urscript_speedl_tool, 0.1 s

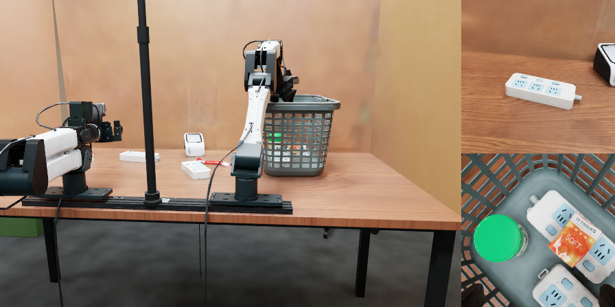R 210 137 1446, 32 87 38, 68 8 -73, 66. L -431 204 1238, 7 10 99, 99 -8 -6, 97. Camera 381, 0 22 97, 100 0 0

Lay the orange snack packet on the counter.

speedl(in_tool([-0.023, 0.025, 0.099, -0.22, -0.06, 0.30]), a=5) # right
rq_move(81) # right
speedl(in_tool([0.000, 0.000, 0.000, 0.00, 0.00, 0.00]), a=5) # left
rq_move(0) # left
